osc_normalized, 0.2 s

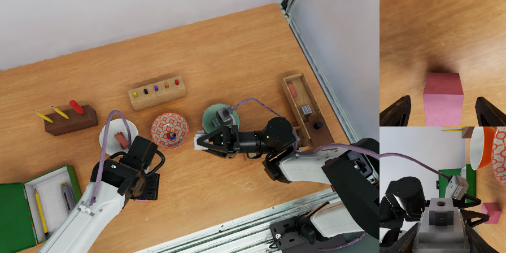R 288 -77 149, 26 96 -1, -2 -1 -100, 36. L 239 112 49, 1 1 -100, -35 -94 -1, 62. Camera 153 -3 759, 29 -9 -95, -29 -96 0

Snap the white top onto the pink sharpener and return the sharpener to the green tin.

[0.000, 0.000, 0.000, 0.000, 0.000, 0.000, 0.46, -0.007, 0.009, -0.031, 0.000, 0.000, 0.000, -0.35]
